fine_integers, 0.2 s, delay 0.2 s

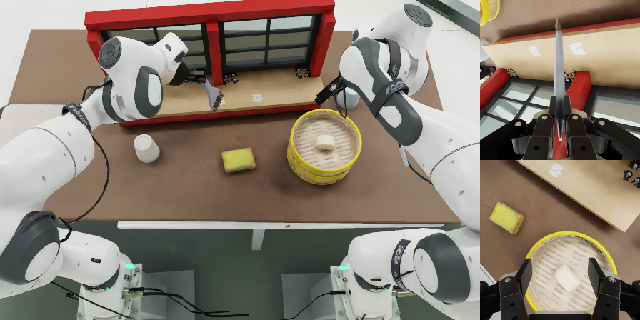R 427 -256 266, 10 35 -93, 66 -72 -20, 65. L 498 102 249, 40 -46 -79, 23 89 -40, 10. Camera -175 -22 1135, 42 1 -91, 0 -100 -1
42698,-25565,26629,-26464,-9780,-3129,6463,49824,10159,24891,1780,26049,-6335,1049

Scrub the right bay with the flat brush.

42041,-12677,30694,-21543,-14412,-1697,4727,43647,7615,26121,7374,23925,-9153,0
